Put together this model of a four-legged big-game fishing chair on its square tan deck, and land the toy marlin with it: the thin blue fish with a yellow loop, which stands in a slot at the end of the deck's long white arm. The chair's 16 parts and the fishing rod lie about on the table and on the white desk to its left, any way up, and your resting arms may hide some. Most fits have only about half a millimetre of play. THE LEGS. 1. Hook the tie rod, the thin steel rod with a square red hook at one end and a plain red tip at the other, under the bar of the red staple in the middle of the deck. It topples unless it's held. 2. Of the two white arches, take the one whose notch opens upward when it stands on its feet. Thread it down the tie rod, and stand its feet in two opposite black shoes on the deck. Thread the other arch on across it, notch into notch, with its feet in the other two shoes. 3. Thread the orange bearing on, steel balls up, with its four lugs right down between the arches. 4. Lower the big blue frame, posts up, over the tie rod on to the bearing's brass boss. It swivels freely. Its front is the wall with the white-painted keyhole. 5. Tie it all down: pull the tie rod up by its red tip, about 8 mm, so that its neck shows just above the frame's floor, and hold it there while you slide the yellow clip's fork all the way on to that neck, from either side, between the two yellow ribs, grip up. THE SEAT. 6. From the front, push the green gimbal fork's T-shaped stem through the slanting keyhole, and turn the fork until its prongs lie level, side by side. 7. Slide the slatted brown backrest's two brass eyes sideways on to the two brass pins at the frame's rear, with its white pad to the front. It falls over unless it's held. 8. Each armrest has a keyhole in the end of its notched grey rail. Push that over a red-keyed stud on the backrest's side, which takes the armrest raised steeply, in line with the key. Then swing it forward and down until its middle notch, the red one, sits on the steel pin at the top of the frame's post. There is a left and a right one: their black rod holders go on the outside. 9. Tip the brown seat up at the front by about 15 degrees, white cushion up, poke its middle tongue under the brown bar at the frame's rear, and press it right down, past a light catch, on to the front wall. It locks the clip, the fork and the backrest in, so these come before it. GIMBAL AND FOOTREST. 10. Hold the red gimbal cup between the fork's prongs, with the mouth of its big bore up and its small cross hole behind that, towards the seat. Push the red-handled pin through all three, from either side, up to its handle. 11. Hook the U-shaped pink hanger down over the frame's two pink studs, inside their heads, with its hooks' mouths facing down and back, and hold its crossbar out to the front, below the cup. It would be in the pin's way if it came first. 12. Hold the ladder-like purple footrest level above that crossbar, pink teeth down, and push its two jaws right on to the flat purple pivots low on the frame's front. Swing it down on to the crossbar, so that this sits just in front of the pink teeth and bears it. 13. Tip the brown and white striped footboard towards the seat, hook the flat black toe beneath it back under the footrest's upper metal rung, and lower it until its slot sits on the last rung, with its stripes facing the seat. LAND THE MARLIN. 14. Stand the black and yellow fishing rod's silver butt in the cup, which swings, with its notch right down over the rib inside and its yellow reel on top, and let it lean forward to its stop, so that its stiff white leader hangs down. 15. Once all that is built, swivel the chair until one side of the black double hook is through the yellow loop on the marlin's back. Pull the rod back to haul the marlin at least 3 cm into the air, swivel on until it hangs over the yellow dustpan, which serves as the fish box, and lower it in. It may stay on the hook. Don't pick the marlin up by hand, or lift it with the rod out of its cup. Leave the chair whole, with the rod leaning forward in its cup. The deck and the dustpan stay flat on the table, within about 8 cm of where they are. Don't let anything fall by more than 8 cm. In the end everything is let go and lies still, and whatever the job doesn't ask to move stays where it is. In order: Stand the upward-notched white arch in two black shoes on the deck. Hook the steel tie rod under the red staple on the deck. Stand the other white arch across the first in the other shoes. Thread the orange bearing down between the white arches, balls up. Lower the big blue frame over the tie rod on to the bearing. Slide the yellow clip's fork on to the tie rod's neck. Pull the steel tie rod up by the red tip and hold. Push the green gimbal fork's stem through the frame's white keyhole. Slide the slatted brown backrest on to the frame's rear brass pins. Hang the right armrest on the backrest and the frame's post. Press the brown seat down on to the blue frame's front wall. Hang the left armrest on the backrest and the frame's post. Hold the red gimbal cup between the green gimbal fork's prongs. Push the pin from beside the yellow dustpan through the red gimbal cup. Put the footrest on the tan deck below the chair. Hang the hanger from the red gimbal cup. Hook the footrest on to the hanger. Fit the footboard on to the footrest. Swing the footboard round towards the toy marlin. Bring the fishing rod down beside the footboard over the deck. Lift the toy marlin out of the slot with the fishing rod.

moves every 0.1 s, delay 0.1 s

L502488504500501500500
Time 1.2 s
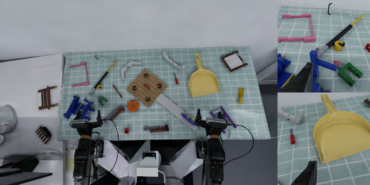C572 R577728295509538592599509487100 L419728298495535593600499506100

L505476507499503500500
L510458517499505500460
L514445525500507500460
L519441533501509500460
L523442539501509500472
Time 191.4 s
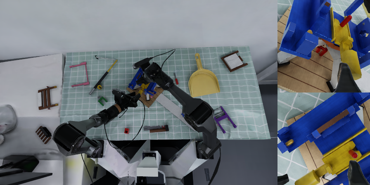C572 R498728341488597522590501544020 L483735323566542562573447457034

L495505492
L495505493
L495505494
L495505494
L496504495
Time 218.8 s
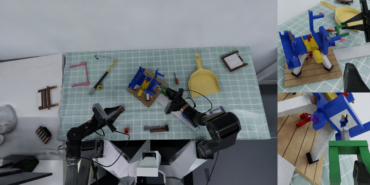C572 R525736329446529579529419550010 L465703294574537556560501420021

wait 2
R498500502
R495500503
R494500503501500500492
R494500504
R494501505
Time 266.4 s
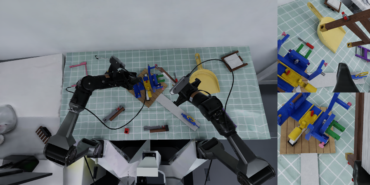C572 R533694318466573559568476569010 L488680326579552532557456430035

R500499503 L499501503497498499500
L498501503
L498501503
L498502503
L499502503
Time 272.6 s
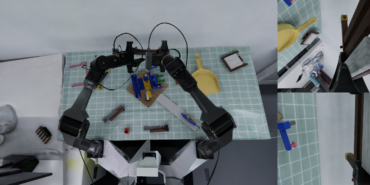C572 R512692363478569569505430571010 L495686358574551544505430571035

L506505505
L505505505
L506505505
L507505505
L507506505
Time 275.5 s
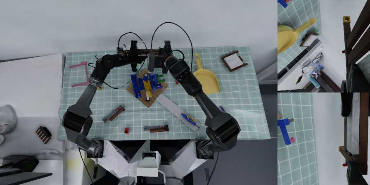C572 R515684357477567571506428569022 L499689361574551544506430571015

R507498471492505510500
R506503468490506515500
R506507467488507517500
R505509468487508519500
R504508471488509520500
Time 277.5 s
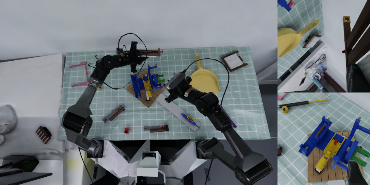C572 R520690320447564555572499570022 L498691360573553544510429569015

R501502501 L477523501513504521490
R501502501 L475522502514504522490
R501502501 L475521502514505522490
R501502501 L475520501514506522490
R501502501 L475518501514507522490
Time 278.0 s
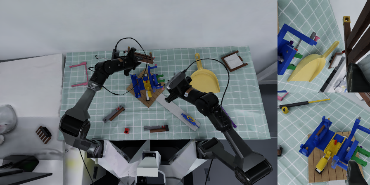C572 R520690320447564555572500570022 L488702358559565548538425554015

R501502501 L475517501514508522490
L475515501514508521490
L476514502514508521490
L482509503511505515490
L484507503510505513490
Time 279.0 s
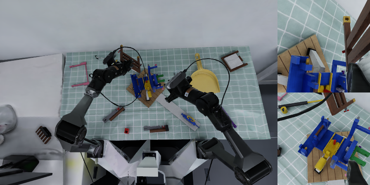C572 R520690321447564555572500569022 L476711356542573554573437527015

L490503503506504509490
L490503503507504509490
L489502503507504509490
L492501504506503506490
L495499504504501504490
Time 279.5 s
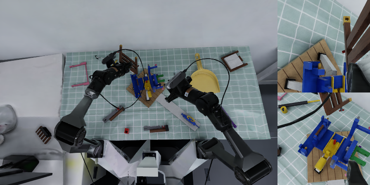C572 R520691321447564555572500569022 L473713355538574555580444519015

L496498505503500502490
L497498504
L498497504
L498498504
L498498504
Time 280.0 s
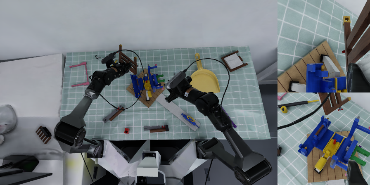C572 R520691321447564555572500569022 L472713355537574556582445518015

L499498503
hold
hold
hold
L494503499503504506490
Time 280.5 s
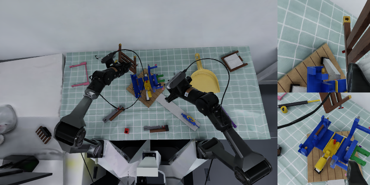C572 R520691321447564555572500569022 L472713356537573557582445517015

L488506498507508513490
L483509496509511518490
L482510495509512520490
L482509495509513520490
L483509495509514520490
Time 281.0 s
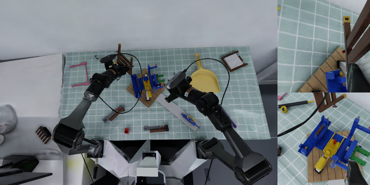C572 R520691321447564555572500569022 L466715355530574561593462501015

L484508495510514520490
L485507495509514520490
L486506495509514520490
L486506495509515520490
L487506495509515520490
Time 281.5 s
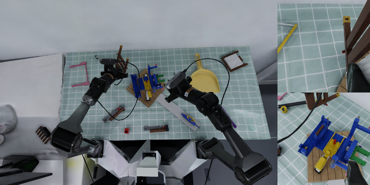C572 R520691321447564555572500569022 L460718353523573565597486481015

L488505495509515520490
L489505495508515519490
L490504495508516519490
L491504494508516519490
L492504494508516519490
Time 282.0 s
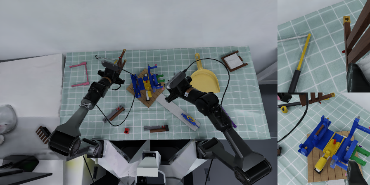C572 R520691321447564555572500569022 L455720351519570569589517458015

L493504494508516519490
L494503494508516518490
L495503494508516518490
L496502494508516518490
L497502494508516517490
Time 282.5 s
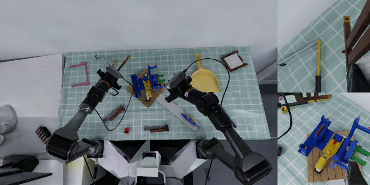C572 R520691321447564555572500569022 L453721349518566573572541444015

L498502494509516517490
L499502494509517517490
L499502494509516517490
L500502494509517517490
L501501494508516516490
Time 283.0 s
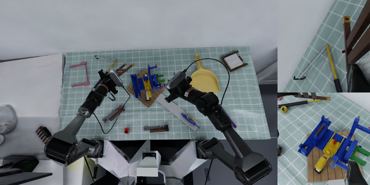C572 R520691321447564555572500569022 L452721347521561576546563437015

L502500494509517516490
L502500493509517516490
L503500493510517515490
L504499494510517515490
L505498494510517515490
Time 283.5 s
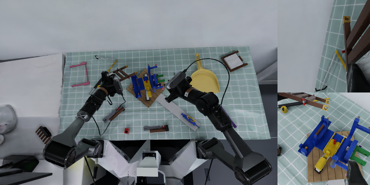C572 R520691321447564555572500569022 L453720345526555579515579440015

L506497494510517514490
L507497494511516513490
L507497494512515513490
L507496494513515513490
L506495494513514513490
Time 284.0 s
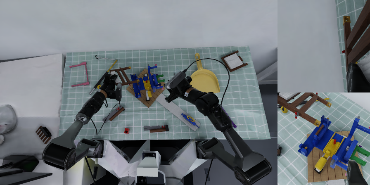C572 R520691321447564555572500569022 L455718343535548581484588455015

L506495494513513512490
L507497493514513513490
L506500494514512513490
L505501494513510511490
L502505496509506507490
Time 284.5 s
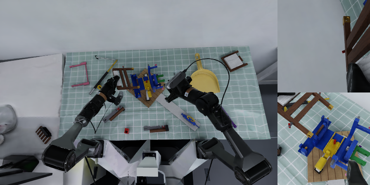C572 R520691321447564555572500569022 L458716340544538581461589479015

L501509498505503504490
L499512499502501502490
L499514500501500501490
L498515500500500501490
L498513500
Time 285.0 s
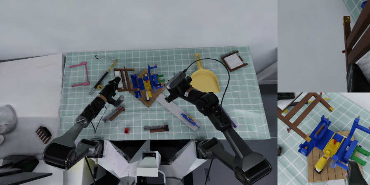C572 R520691321447564555572500569022 L459718339547533582454588490015

L498510500
L499508500
L499507500
L498507500
L499506500
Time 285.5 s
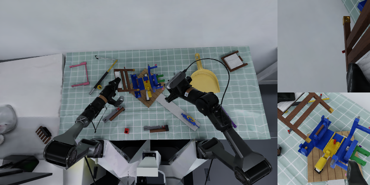C572 R520691321447564555572500569022 L459720339546534582453588490015

L500504500
hold
hold
hold
hold
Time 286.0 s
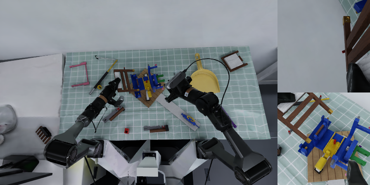C572 R520691321447564555572500569022 L458721339546534582454588489015

L500503499
L500507499
L500506499
L500506499501500500490
L500506499
L500505499
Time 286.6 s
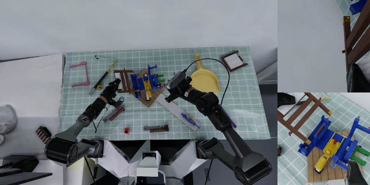C572 R520691321447564555572500569022 L458723339546534582454588489015

L500506499
L501506499502500500490
L501506499
L501503499
L502500499
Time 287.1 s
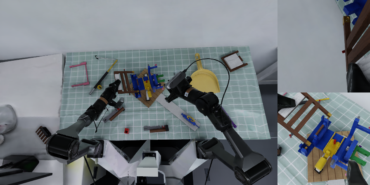C572 R520691321447564555572500569022 L458726339545533583454588489015

L503500499
L503500499
L503500498
L502500499
hold
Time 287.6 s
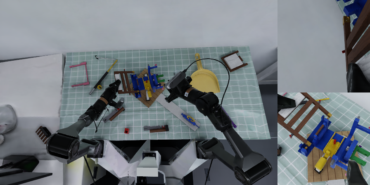C572 R520691321447564555572500569022 L458726339545533583454588490015

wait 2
L501499498
L502499497
L501500496
L500499497
L500498498
L500497498
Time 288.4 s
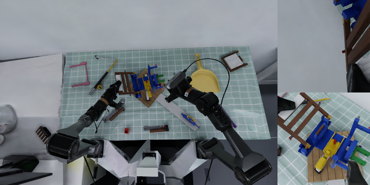C572 R520691321447564555572500569022 L459727338546533582454588490015

L500497498
L500497499
L500497499
L500497499
L499498499
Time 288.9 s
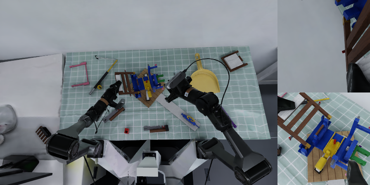C572 R520691321447564555572500569022 L459726337546533583454588490015

hold
L499500499
L499501499
hold
L500501500
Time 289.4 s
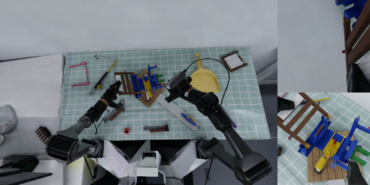C572 R520691321447564555572500569022 L459726337546533583454588490015

hold
L501500500
hold
L501499500
L501499499
L501500498
L500500497
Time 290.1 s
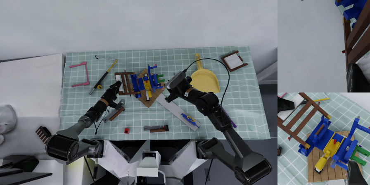C572 R520691321447564555572500569022 L459726337546533583454588490015

L500500496
L501500497
hold
hold
hold
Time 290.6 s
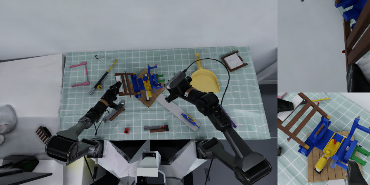C572 R520691321447564555572500569022 L459726336546533583454588490015

hold
L500500498
L501500497
L501500497
L501500497
L499503497501500496490
L497506498502500493490
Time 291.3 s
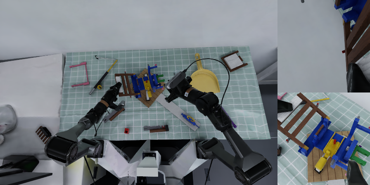C572 R520691321447564555572500569022 L459726335546533583455589490015

L496507499502500491490
L497508500502501490490
L497508500502501490490
L497508500502501490490
L498506499502501493490
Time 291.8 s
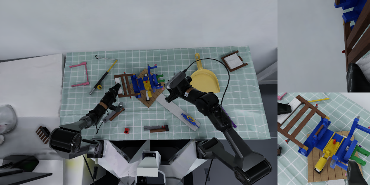C572 R520691321447564555572500569022 L458729334549524584466594493015

L499503500501501495490
L500502500
hold
hold
hold
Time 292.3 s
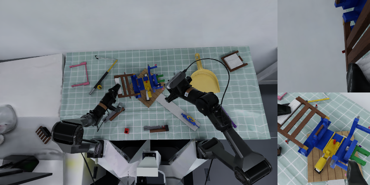C572 R520691321447564555572500569022 L457730334550521584470595494015

hold
hold
hold
hold
hold
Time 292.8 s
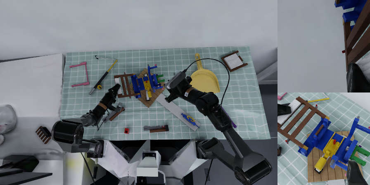C572 R520691321447564555572500569022 L457730334550521584470595494015

L500500500500500500514
L500500500500500500514
L500500500500500500512
L499502500
L499503500
L499503500
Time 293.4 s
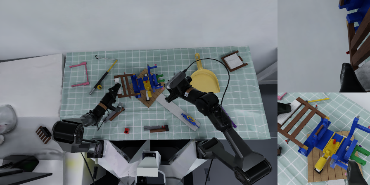C572 R520691321447564555572500569022 L458729334551520584471596495028

L499503500
L496502495
L494500491
L492499487
L493498486
L494499488
L495499489
L495499490
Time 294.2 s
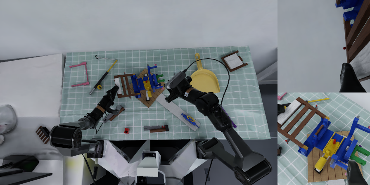C572 R520691321447564555572500569022 L455729330551520584471595494028

L496498490
L496499490
L497500493
L498500495
L499500497
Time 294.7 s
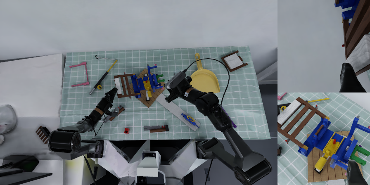C572 R520691321447564555572500569022 L453728327551520584471595495028

L499501498
L499501498
L499501498
L500501498
hold
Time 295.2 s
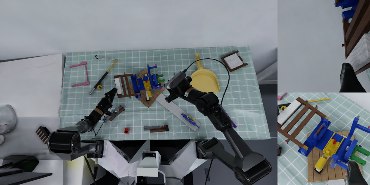C572 R520691321447564555572500569022 L453728327551521584471595494028

hold
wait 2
L493501495497497501500
L486503491494495502500
L481510492489492502519
L480516495485491501519
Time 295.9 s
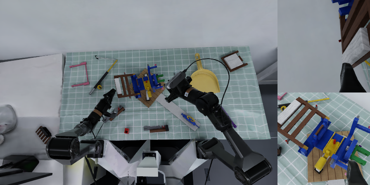C572 R520691321447565555572500569022 L450728325547524585470595490032

L480519498482489500509
L480518501481487498500
L481515503482486497500
L482512504483485497500
L484511503483485496500
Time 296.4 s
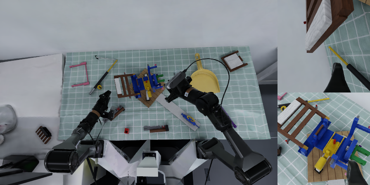C572 R520691321447565555572500569022 L441737323532548582475588459046

L485510503483484495500
L487509501484484494500
L489507499484484494500
L490506497484483494500
L491506496484483495500
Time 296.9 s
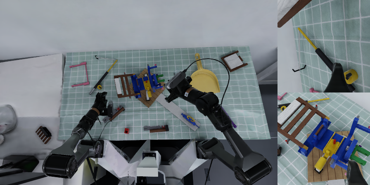C572 R520691321447565555572500569022 L435742322517566574493575435046

L493506493484484495500
L495505492484484494500
L497505490484484494500
L498504488484485494500
L500504486484485495500
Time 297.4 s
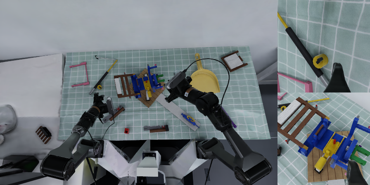C572 R520691321447565555572500569022 L432745317506579560512560420046

L501503485483485496500
L502503483483484496500
L503503481483484497500
L504504478482484497500
L505503477481485498500
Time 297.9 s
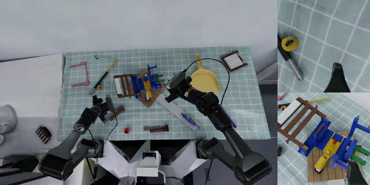C572 R520691321447565555572500569022 L432747309499591541532539414046

L506503476481485498500
L507502474481485499500
L508502473481485500500
L508502472481486501500
L507504473482487502500
